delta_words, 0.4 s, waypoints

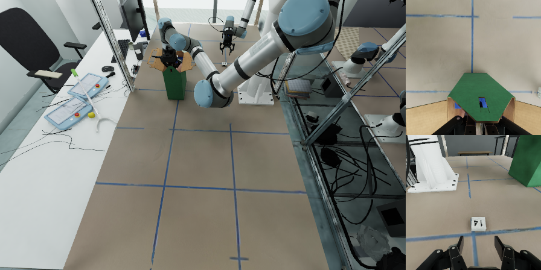R 223 929 1550, -11 64 -76, -99 0 14, 66. L -197 750 1047, 1 100 5, -100 0 4, 10. Camera 996, 1 83 57, 100 -1 0

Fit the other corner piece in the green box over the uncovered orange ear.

R right 0 tipaway 0 close 1 L up 6 away 1 tipaway 0 open 14
